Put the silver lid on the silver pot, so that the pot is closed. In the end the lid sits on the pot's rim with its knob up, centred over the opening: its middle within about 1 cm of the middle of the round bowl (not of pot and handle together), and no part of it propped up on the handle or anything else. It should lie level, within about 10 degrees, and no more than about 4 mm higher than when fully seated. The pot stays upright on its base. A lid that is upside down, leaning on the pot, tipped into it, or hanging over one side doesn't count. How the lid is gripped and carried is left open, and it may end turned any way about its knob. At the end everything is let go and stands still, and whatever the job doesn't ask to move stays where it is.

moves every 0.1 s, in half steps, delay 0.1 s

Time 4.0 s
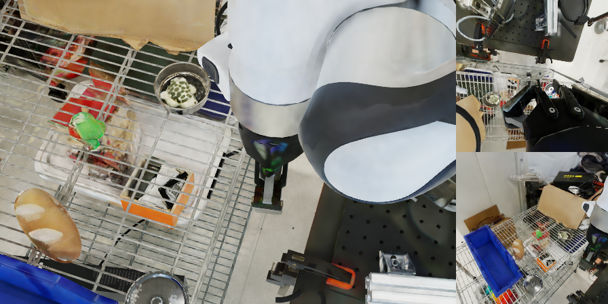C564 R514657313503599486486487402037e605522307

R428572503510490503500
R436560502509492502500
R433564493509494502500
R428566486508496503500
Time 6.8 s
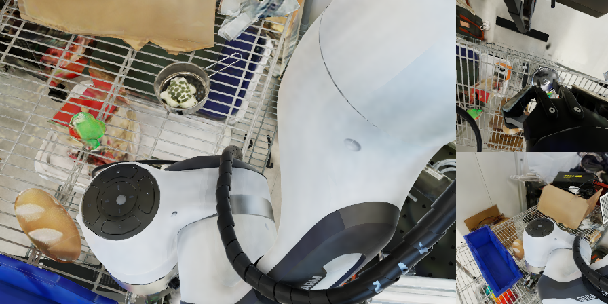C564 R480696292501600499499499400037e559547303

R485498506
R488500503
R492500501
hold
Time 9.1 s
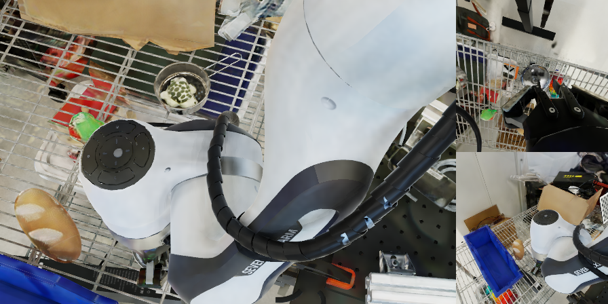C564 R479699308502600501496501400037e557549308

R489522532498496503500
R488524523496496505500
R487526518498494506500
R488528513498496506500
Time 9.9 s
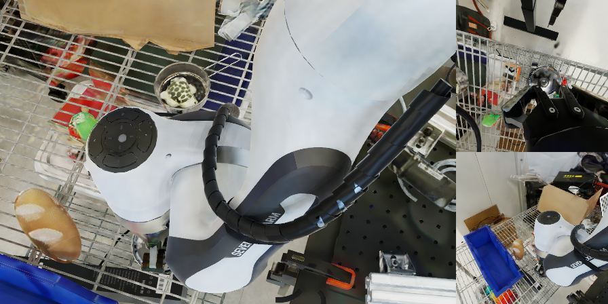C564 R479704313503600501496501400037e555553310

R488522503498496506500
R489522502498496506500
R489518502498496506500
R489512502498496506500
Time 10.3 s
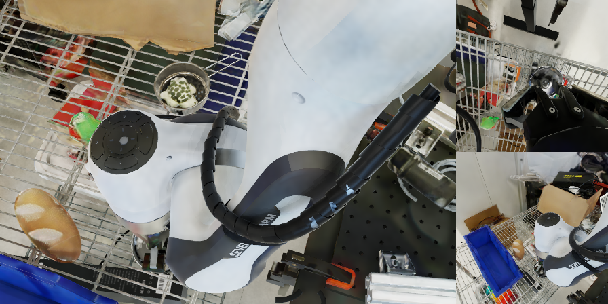C564 R479706313502600501496501400037e554554310

R489508502498496506500
R489506502499496504500
R489506502498496503500
R490506503498496503500
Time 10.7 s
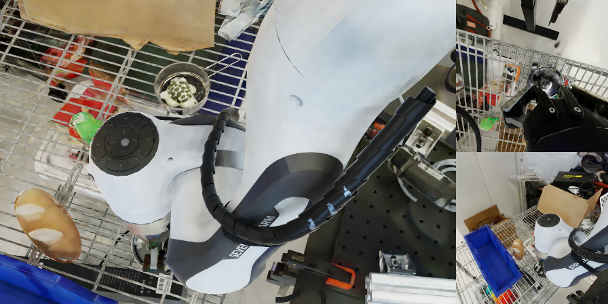C564 R478707313502600501496501400037e553555310

R490506503
R494504501
hold
hold
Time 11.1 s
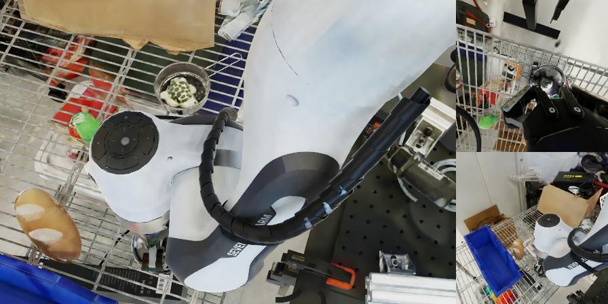C564 R477708314501600501498501400037e553555311

R501498496
R501498496
hold
hold
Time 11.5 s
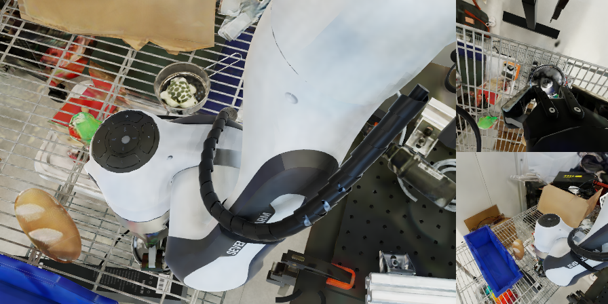C564 R477708313501600500498500400037e553555311

hold
hold
R500498500500500500464
R500498500500500500464
R502498501500500500466
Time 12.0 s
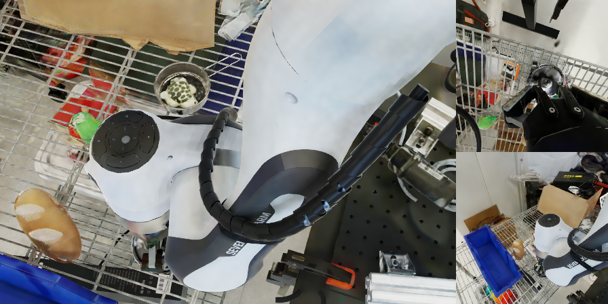C564 R477708313501600500498500400025e553555311

R502498501500500500475
R502498501500500500482
R502498501500500500483
R502498501500500500483
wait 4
R501482498
R501464498
R502432504
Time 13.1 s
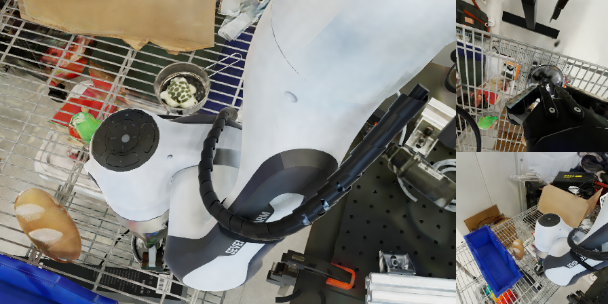C564 R477707313500600500498500400018e554554311

R507404508
R516394525
R523392540
R529412561
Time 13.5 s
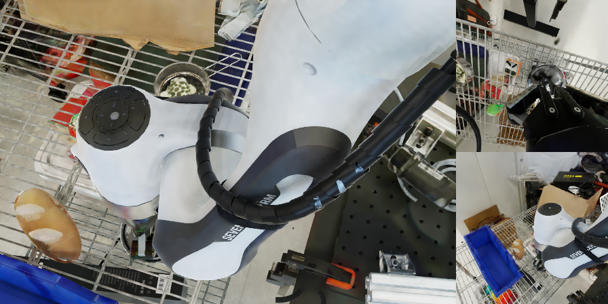C564 R474694316499600500498500400018e558549312

R531432575
R531452575
R529468579
R527478580
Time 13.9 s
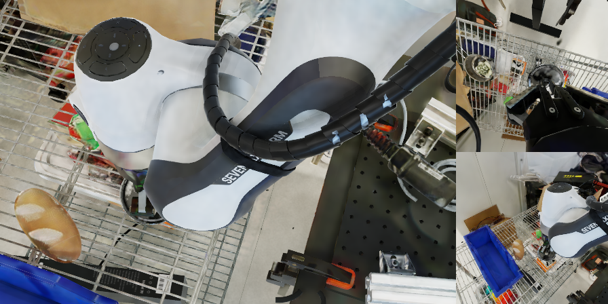C564 R476686329499600500498500400018e564543316

R525482584
R520486560
R518488563
R513490567
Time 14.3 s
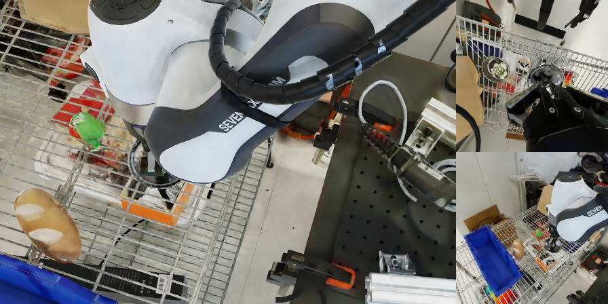C564 R478684340499600500498500400018e566543321

R510492580
R507492565
R506498572
R504504575
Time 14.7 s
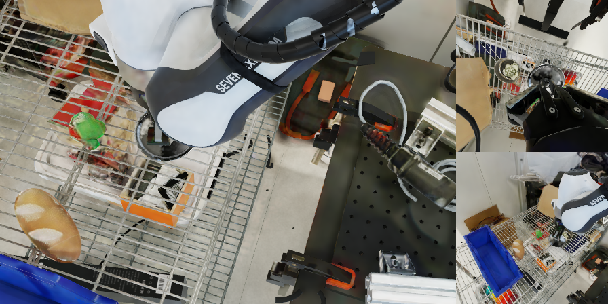C564 R480683351499600500498500400018e567543324

R504510585
R500512567
R499520569
R498524566
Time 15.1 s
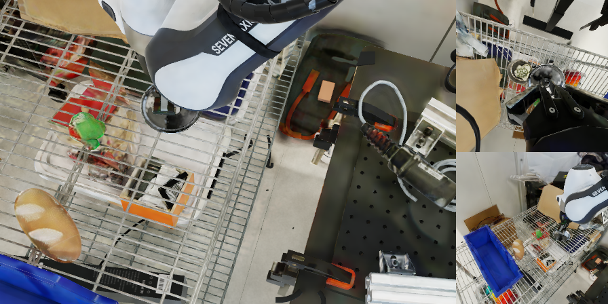C564 R481683362499600500498500400018e567544328

R495526566
R496524562
R495520546
R495520536
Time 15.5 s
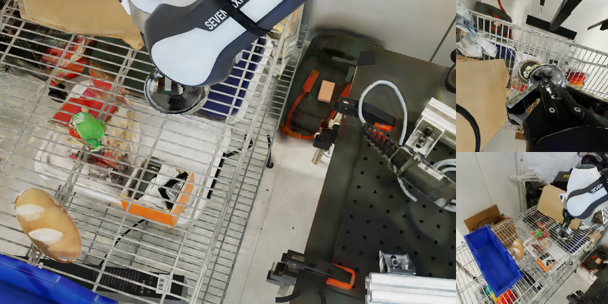C564 R482685371499600500498500400018e566546332

R495520531
R495520526
R495518526
R496518525
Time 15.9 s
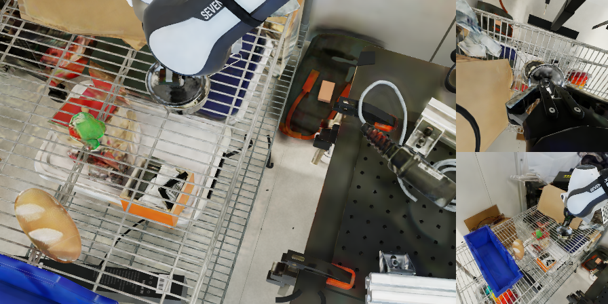C564 R482687375499600500498500400018e565548334

R498518523
R496516522
R497516520
R495514516
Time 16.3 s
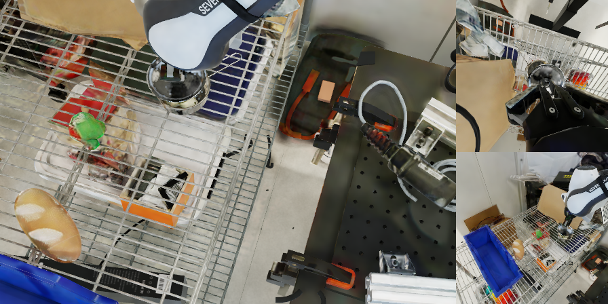C564 R482688377499600500498500400018e564550335

R496512512
R497510508
R496508505
R498506503
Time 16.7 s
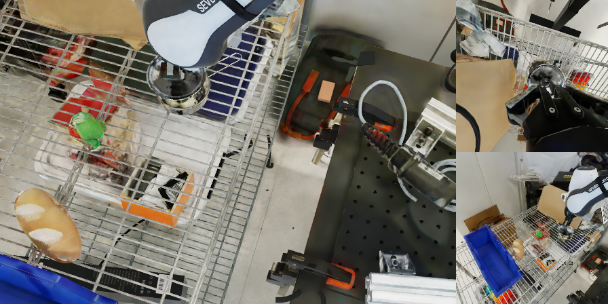C564 R481689378499600500498500400018e564551336

R496506505
R498506503
R499504502
hold
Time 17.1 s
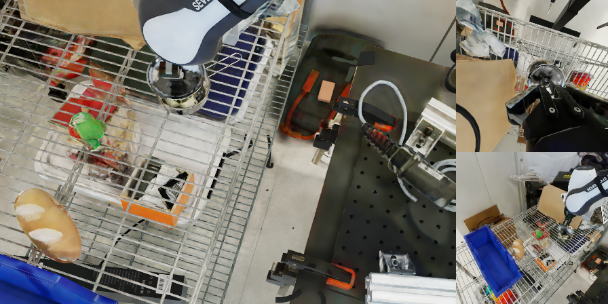C564 R481690379500600499498499400018e563552336

hold
hold
hold
hold
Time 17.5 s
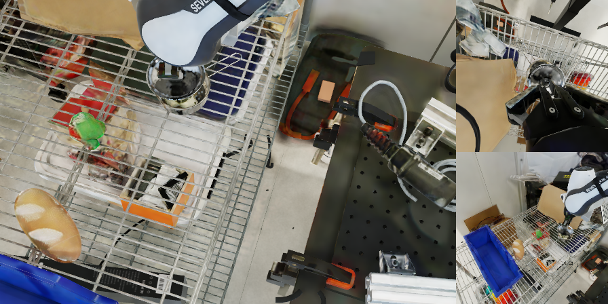C564 R481690379501600500498500400018e563552336

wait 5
R506512502
R510524507
R511530508
R510536507
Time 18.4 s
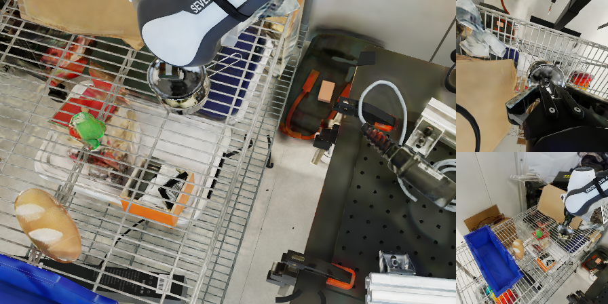C564 R482691379501600500497500400018e562552336

R505538506
R501534506
R497532508
R494528508
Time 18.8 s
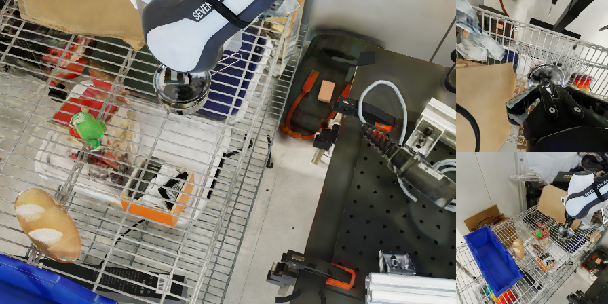C564 R484695379503600499497499400018e561554337

R494526508
R493528510
R491526508
R491522508
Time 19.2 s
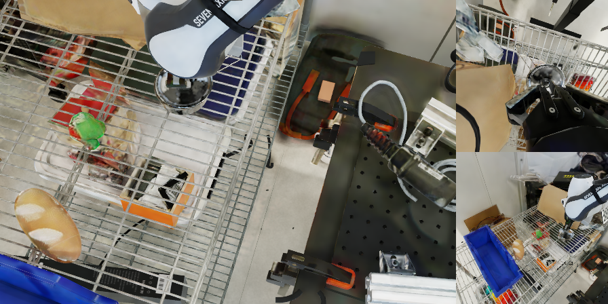C564 R484698379503600499497499400018e560555337

R491516508
R488512509501500506490
R488508509501500506490
R488508509
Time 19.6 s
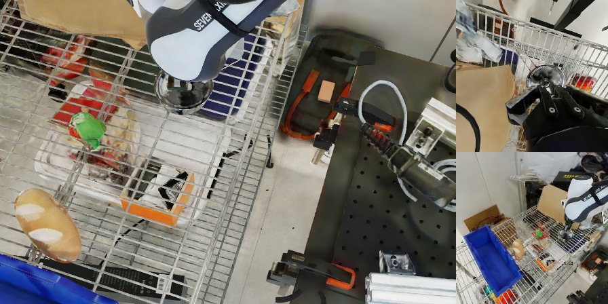C564 R484699379502600499497500400018e560556337

R492508507
R496508505
R496506502
R497502498
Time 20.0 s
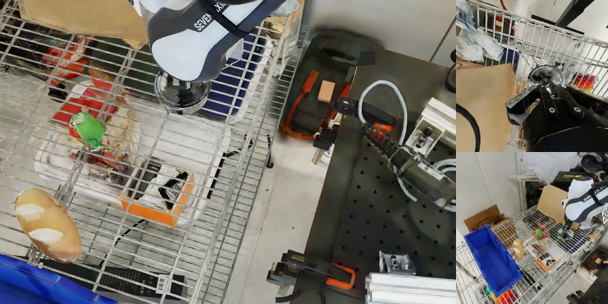C564 R483700381501600500497500400018e560557338

R496500495
R498500496
hold
hold
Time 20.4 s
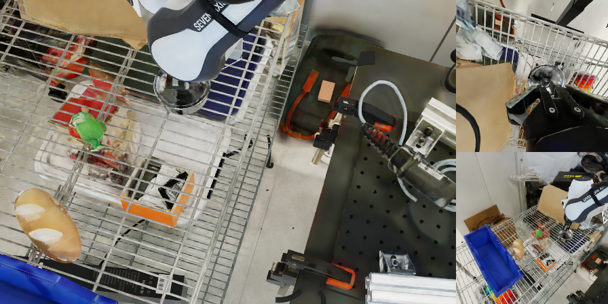C564 R483700380500600500497500400018e560557338

hold
R503498500500500500540
R501498498500500500540
R501484498500500500540
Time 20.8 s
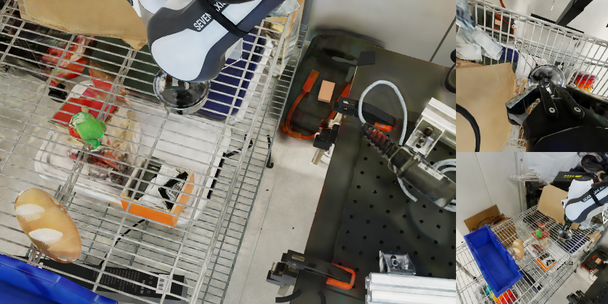C564 R483700380500600500497500400026e560557338

R501470498500500500540
R503432500500500500540
R504394498500500500540
R511366496500500497537
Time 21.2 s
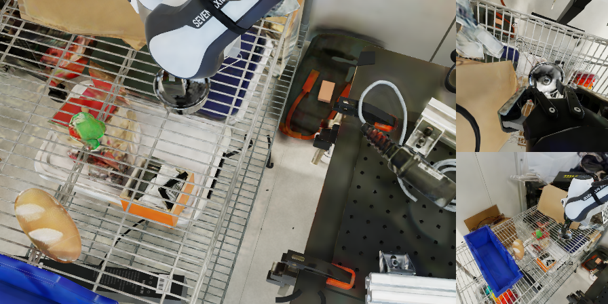C564 R481696381499600500497500400061e562555337

R517354490498500496528
R524390488498500496520
R529432484498500496511
R533472482
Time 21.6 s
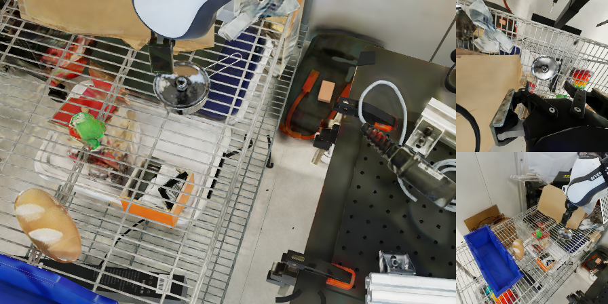C564 R479678383498600501497501400089e566548335

R533494482498500493500
R529500484498500493500
R525496486
R520492490
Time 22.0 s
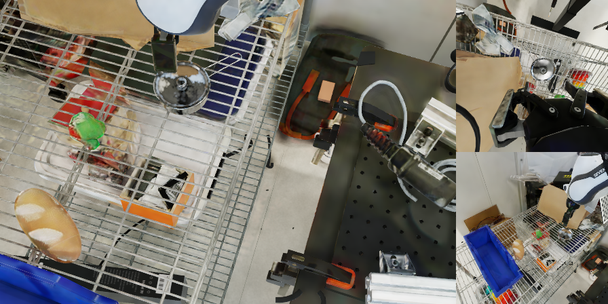C564 R481679381499600500497500400089e568546334

R513488492
R508488496
R504492498
hold
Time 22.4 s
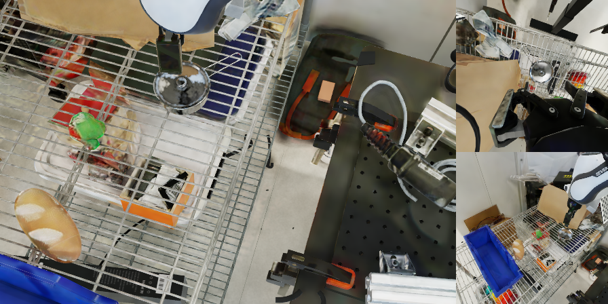C564 R483677380500600499497499400089e568545334

hold
R499504502
R498504503
R498504503
R498504503
R496504505
R498504503
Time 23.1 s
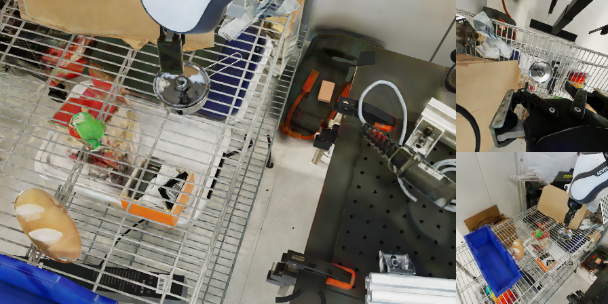C564 R483677380501600499498499400089e569544333

R498504503
R498504503
R496504502
R496504502
R496504502
R496502502
R495502504
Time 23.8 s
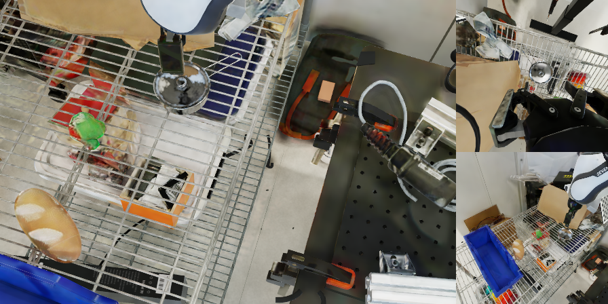C564 R483677380501600499498499400089e569545333

R495500504
R495500504
R495500504
R495500504
R496500502
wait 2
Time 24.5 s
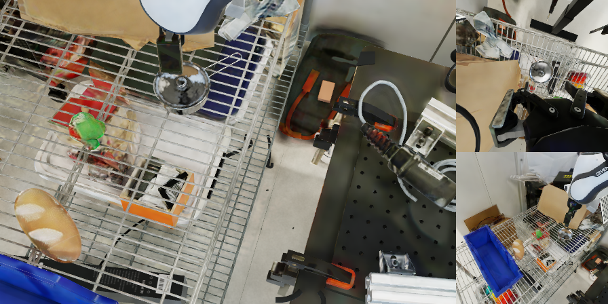C564 R483677380501600500498500400089e568545333

hold
hold
hold
hold
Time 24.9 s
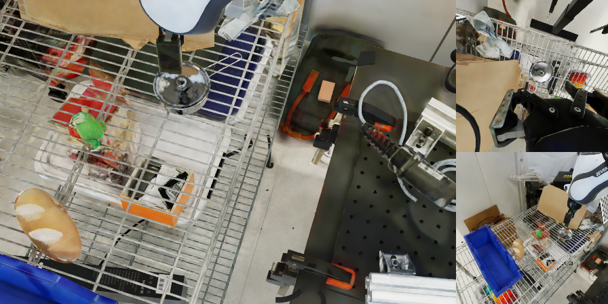C564 R483677380501600500497500400089e568545333

hold
hold
hold
hold
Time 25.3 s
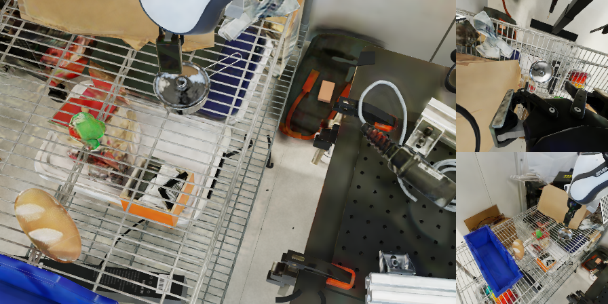C564 R483677380501600500497500400089e568545333

done
